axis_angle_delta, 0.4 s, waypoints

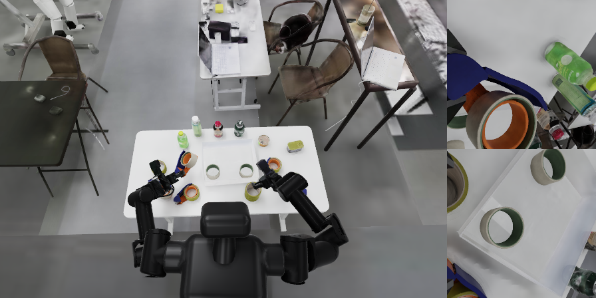R 470 -176 138, 47 38 -80, 66 -75 4, 106. L 484 273 137, 66 -38 -65, 11 -80 58, 43. Camera -100 -17 1474, 49 3 -87, 3 -100 -2

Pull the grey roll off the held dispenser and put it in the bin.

right position: -5.0 13.5 7.4; rotation: -0.01 -0.21 0.98 27.8; gripper: 10.7
left position: -6.6 -10.5 0.6; rotation: 0.60 -0.63 -0.49 23.1; gripper: 0.0
